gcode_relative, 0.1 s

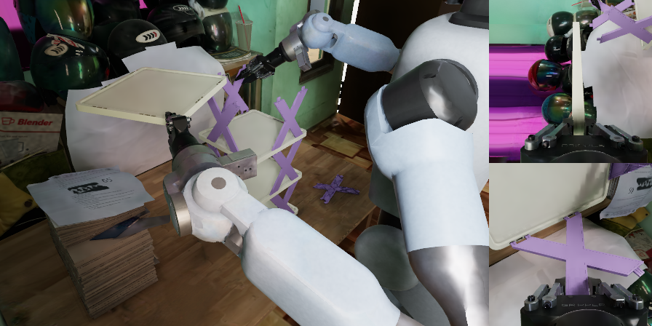R 663 -116 485, 69 43 -58, 0 80 60, 31. L 416 337 589, 92 -39 0, 0 0 -100, 15. Camera -133 683 893, 58 -60 -55, -72 -70 0

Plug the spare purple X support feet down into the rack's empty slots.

T1 G91 G1 X0.2 Y-0.1 Z-2.6 A0.0 B0.0 C0.0 S0.0
T2 G91 G1 X0.0 Y0.0 Z0.0 A0.0 B0.0 C0.0 S0.0
